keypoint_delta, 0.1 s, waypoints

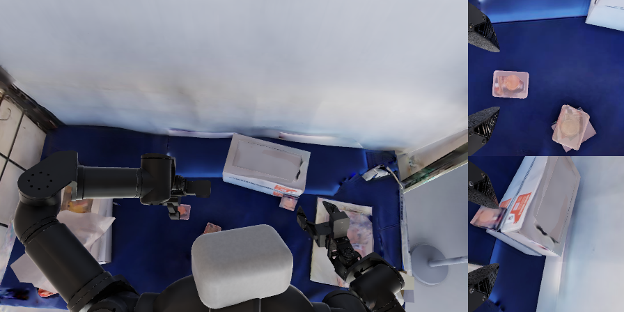R 273 1089 268, -17 57 80, 98 1 21, 78. L -184 1145 285, 4 100 0, -3 0 -100, 78. Camera 1240, 1 93 38, 100 -1 0

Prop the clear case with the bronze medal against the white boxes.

R500501499496500500505499502 L521517491466499498473499506
